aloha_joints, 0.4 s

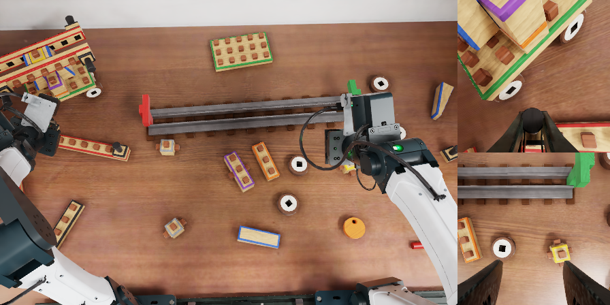R joints 8 77 56 -40 4 5, 326 -211 160, 48 2 -88, 3 -100 0, 57. L joints 34 112 62 0 22 48, 428 459 74, 71 2 -70, -26 -92 -29, 17. Camera 31 29 898, 35 0 -94, -3 -100 -1
[0.588, 1.947, 1.089, 0.008, 0.389, 0.838, 0.19, 0.145, 1.346, 0.972, -0.695, 0.064, 0.096, 0.60]

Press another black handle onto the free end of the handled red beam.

[0.589, 1.946, 1.048, 0.057, 0.388, 0.835, 0.00, 0.145, 1.346, 0.972, -0.695, 0.064, 0.096, 0.60]
